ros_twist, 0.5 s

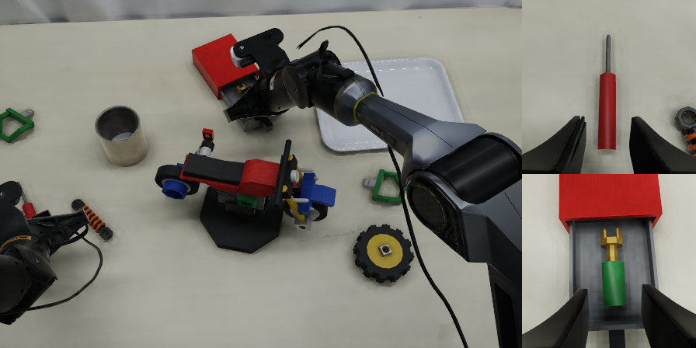R 499 -23 59, 47 26 -84, 49 -87 0, 36. L 279 323 45, 59 31 -75, 46 -89 0, 33. Camera -6 20 737, 47 -5 -88, -4 -100 4

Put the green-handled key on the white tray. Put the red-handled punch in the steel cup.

right_twist: {linear: {x: 0.025, y: 0.014, z: -0.032}, angular: {x: 0.00, y: -0.01, z: 0.00}}
right_gripper: {position: 0.036}
left_twist: {linear: {x: 0.029, y: 0.019, z: -0.029}, angular: {x: 0.01, y: 0.00, z: 0.00}}
left_gripper: {position: 0.034}
